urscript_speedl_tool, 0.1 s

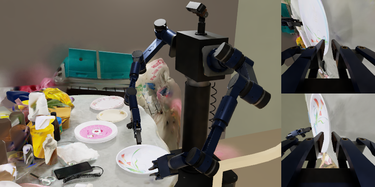R -8 804 1486, 14 51 -85, -8 86 51, 19. L 51 802 1208, -40 63 66, 19 76 -62, 17. Camera 851, 0 34 94, 100 0 0

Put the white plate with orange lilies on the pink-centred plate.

speedl(in_tool([0.004, 0.002, 0.014, 0.00, 0.00, 0.00]), a=5) # right
rq_move(184) # right
speedl(in_tool([0.007, 0.000, 0.016, 0.00, 0.00, 0.00]), a=5) # left
rq_move(193) # left
